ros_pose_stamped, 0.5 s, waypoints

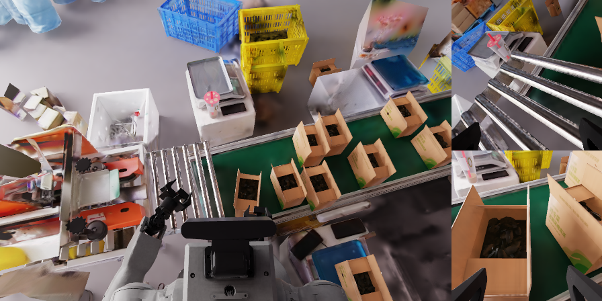R 380 -126 213, 90 -13 -42, -14 -99 0, 69. L 459 190 269, 84 -40 -38, -54 -71 -45, 82. Camera 23 3 1418, 47 0 -88, -1 -100 -1
right_pose: {position: {x: 0.3796, y: -0.1263, z: 0.2131}, orientation: {x: 0.841, y: -0.057, z: 0.536, w: 0.039}}
right_gripper: {position: 0.0687}
left_pose: {position: {x: 0.4590, y: 0.1899, z: 0.2690}, orientation: {x: -0.736, y: 0.382, z: -0.559, w: 0.018}}
left_gripper: {position: 0.0821}

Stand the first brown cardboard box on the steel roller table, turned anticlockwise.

right_pose: {position: {x: 0.3798, y: -0.1266, z: 0.2132}, orientation: {x: 0.839, y: -0.058, z: 0.540, w: 0.038}}
right_gripper: {position: 0.0530}
left_pose: {position: {x: 0.4674, y: 0.1570, z: 0.2839}, orientation: {x: -0.645, y: 0.555, z: -0.525, w: 0.023}}
left_gripper: {position: 0.0745}
